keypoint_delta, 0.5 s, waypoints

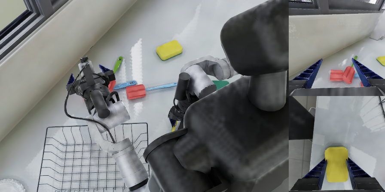R 141 1052 492, -10 97 -23, -93 -1 36, 57. L -213 879 650, -37 28 89, 92 -1 38, 103. Camera 1070, 0 85 52, 100 0 0

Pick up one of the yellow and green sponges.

R499456500476500510526501490
